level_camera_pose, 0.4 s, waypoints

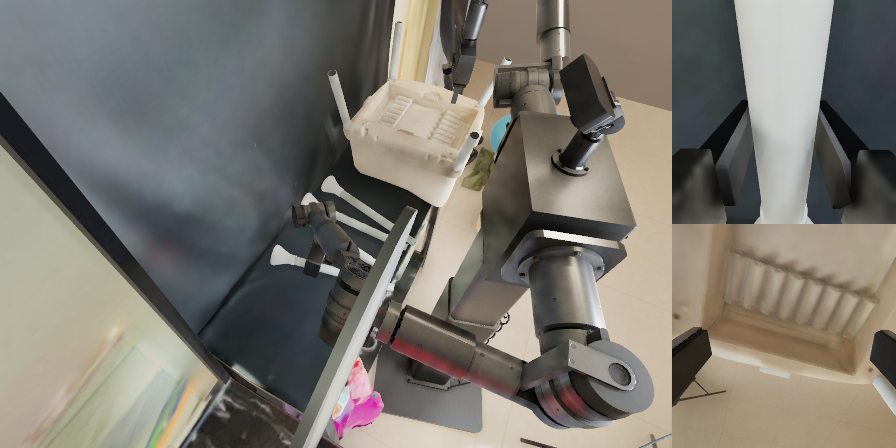R 374 705 1040, 1 100 1, 21 -1 98, 80. L -63 1045 608, -17 98 5, -28 1 -96, 26. Camera 1076, 0 80 59, 100 0 0
R594676510501600501521499598080 L484761402483598505472501404026

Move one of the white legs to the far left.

L475745390483598506471501404000
